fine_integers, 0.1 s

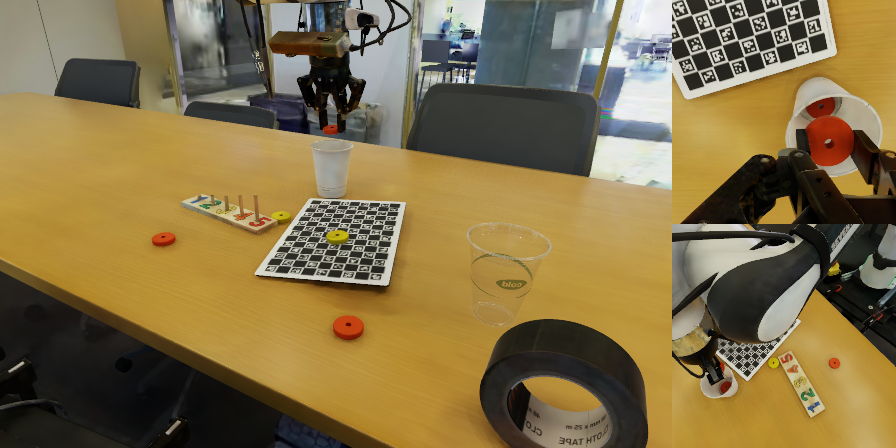R 780 -33 157, 9 -2 -100, 12 99 -1, 37. Camera -9 -370 352, 83 35 -43, 39 -92 1
78000,-3292,15655,1872,30441,-190,3704

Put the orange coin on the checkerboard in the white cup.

79796,-2615,14841,1903,30479,43,40
